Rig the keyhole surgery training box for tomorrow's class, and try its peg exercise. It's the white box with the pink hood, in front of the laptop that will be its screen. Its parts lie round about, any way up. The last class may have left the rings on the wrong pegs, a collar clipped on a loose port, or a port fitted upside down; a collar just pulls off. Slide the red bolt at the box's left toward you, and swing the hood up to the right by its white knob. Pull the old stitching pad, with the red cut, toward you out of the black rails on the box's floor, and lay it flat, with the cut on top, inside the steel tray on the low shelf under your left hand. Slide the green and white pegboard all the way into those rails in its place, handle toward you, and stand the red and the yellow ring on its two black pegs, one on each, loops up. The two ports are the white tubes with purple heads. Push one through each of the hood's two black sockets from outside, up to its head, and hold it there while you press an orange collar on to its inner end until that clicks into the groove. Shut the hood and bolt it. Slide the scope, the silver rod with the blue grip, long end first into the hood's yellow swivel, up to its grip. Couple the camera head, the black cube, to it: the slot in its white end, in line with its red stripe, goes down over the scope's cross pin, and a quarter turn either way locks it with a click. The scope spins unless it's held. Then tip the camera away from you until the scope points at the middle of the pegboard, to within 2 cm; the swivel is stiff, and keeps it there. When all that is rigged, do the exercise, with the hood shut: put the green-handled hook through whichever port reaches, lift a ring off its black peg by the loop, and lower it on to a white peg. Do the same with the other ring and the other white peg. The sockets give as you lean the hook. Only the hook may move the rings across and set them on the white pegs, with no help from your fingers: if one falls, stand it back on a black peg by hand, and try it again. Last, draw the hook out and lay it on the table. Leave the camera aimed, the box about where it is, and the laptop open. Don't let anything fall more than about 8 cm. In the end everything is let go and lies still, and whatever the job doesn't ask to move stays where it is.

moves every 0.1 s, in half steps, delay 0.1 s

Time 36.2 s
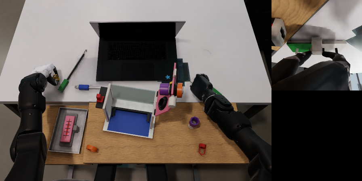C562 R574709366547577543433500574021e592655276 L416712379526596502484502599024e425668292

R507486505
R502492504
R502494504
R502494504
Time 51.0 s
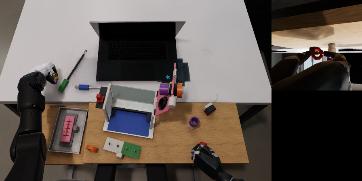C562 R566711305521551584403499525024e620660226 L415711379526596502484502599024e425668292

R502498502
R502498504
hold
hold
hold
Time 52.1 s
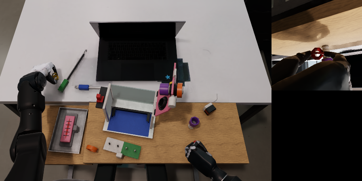C562 R558711306517562577406486532024e618663229 L415711379526596502484502599024e425668292

R417488510481504534490
R416486508479502532490
R416486508479502530490
R416484507479502528490
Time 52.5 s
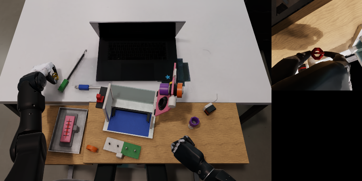C562 R542710307504577563413471541024e611670235 L415711379526596502484502599024e425668292

R412484505477500528490
R442486504488498519490
R444486504488498517490
R434490499478498520490
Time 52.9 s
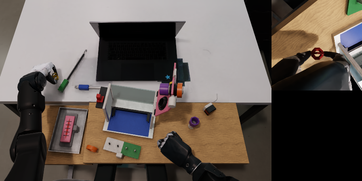C562 R531709307493585552418465546024e605674241 L415711379526596502484502599024e425668292

R444488502485498514490
R442484502485498514490e462522526
R431486497476498519490e457524533
R444486500485498516490
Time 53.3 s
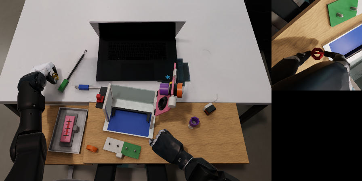C562 R519708306483591537422464552024e600677247 L415711379526596502484502599024e425668292

R442484502483496514490
R434488499471496515490
R424482504469498515490
R422478506469498515490
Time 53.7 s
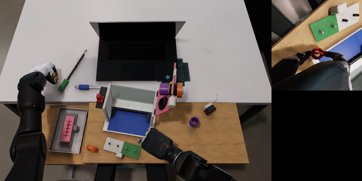C562 R510707305475594522424467556024e594679252 L415711379526596502484502599024e425668292

R429482509469498513490
R435484513469500509490
R441490512467502507490
R445492512467504507490
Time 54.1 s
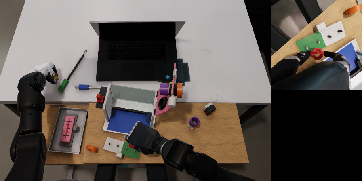C562 R498705304469595499426476562024e584680261 L415711379526596502484502599024e425668292

R465494510480504504490
R469498507482502502490
R470504503476502502490
R473504507478504502490
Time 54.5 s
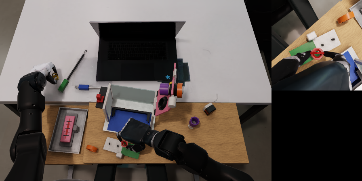C562 R491705305466592480427488567024e576679267 L415711379526596502484502599024e425668292

R477504506484504502490
R480506504486504501490
R482510502486504501490
R484510502486502501490
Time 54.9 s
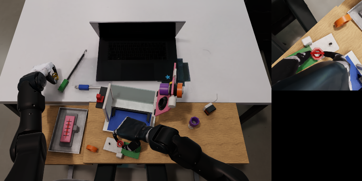C562 R488707306466590472428494570024e572679269 L415711379526596502484502599024e425668292

R484510502488502501490
R486508501490502501490
R490504501494502501490
R494500501
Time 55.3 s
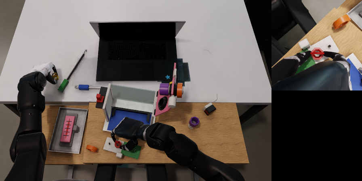C562 R486709306465587466430499571024e570679270 L415711379526596502484502599024e425668292

R496498500
hold
hold
hold
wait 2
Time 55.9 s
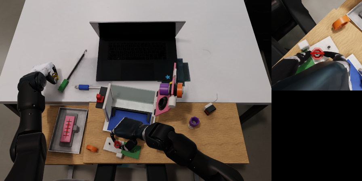C562 R485708306464587465430500571024e569680270 L415711379526596502484502599024e425668292

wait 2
R502510502498500502490
R502518502
R502520500
R500520496
R500520496
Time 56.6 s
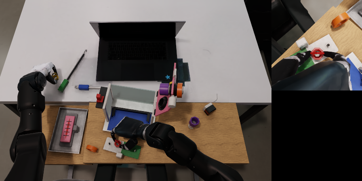C562 R486710307464586465430499572024e569680269 L415711379526596502484502599024e425668292

R500520496
R500520496
R500518496
R500512496
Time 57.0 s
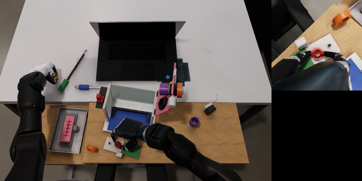C562 R486713307463586465430499572024e568681269 L415711379526596502484502599024e425668292

R500508496
R500504498
R500504498
R500504498
R500504498
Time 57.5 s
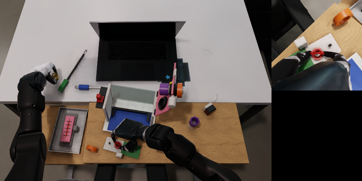C562 R486714306463586465430500571024e568681268 L415711379526596502484502599024e425668292

R502504496
hold
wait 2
R502502500498500500517
R500502500498500500517
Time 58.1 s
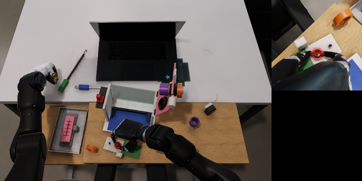C562 R485714306463586465430499571024e568681268 L415711379526596502484502599024e425668292

R500500500498500500514
hold
hold
hold
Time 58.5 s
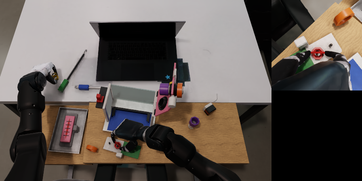C562 R486715306463586464430500571030e568681268 L415711379526596502484502599024e424669291

hold
R507476509 L515474472502514500490
R516454516 L531450445504526502490
R509446511505498508500 L538460436506528503490
R500450504506498516500 L539488434502524504490
R495460490504498518500 L542502435498522502490
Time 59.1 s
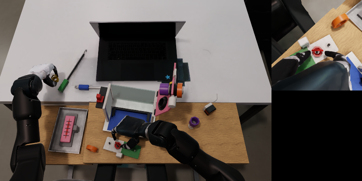C562 R487707307461585464429497570030e570680269 L420703370525597501498500600024e422677284

R498464478500500520505 L544506435498522502490
R505466469496502524505 L544502437498524504490
R511472469496504524500 L544504437498524504490e474528458
R523480473494508525500 L544504437498522504490e466522457
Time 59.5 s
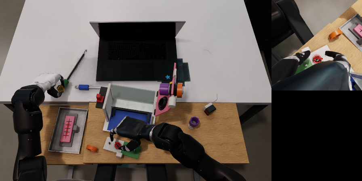C562 R486699303449578464430487570032e573682266 L429702358524597496513501599024e422685277

R532484477490512523500 L538508434497522506490
R536490480490514521500 L536506436498520504490
R541492486490516521500 L542506435498520502490
R547494489490518519500 L544504435498522502490e460508464
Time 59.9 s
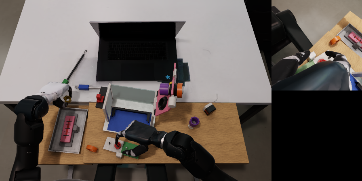C562 R490695299435567464438479576032e579686257 L437702347521597492527502596024e417689270

R550496493490518517500 L546504437498522502490e450500467
R552496499492520517505 L536506438501522506490
R555496504493522515505 L540504438500522502490
R557496504493522515500 L546504439500522500490e471500475
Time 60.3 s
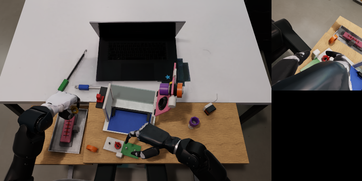C562 R499693299423556470450477584034e584688247 L445702335518598489541503591024e411690264

R557494510493524515500 L550506441500522498490e468494479
R560494514493524513500 L548506443500522500490
R560494514495524513500 L549504447500522498490
R564492520497526512500 L559504452500522496490e485494495
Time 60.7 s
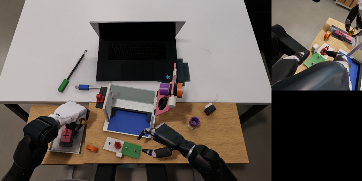C562 R510690302414546480466475591034e589689238 L455703324517598487554502584024e408690260

R568490521497528512500 L566506455501522494490e484490502
R562492520497526508500 L555506464502520498490
R562490520499526508505 L547506469502518498490
R567486521501528512505 L551508471500518496490
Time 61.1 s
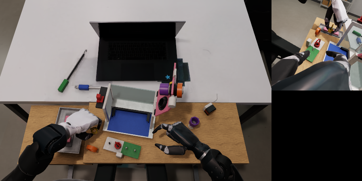C562 R521688306408539495484474595035e592689231 L466704316518597484565500576024e406690259

R562486520501526510500 L550510473500516496490e493488513
R562488520501524510500 L544514473498516496490e485484514
R565482522503526510500 L531518473498516502490
R563482522505526510500 L528516477498514502490
